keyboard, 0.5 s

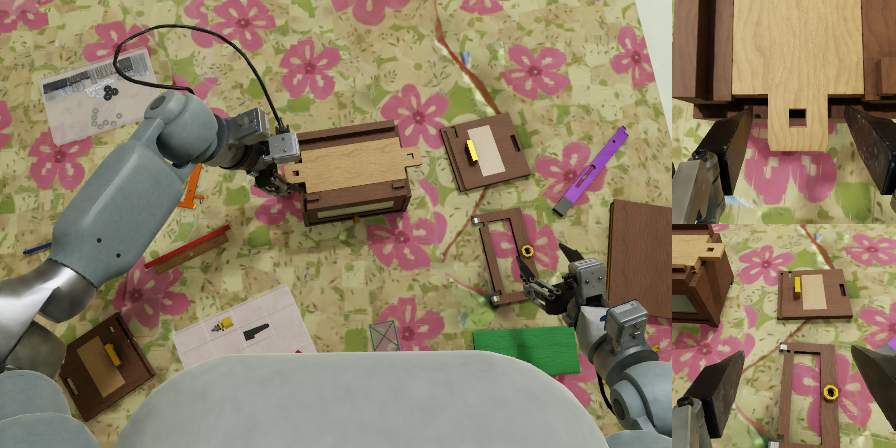R 326 986 212, -23 61 76, 96 1 29, 73. L -72 1070 375, 48 87 8, 16 0 -99, 59. Camera 1200, 0 97 26, 100 0 0

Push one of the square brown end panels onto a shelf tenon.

R> a14 f39 w58 k3 e1 l1 x38 L> a21 r19 s20 i3 q5 l6 z40
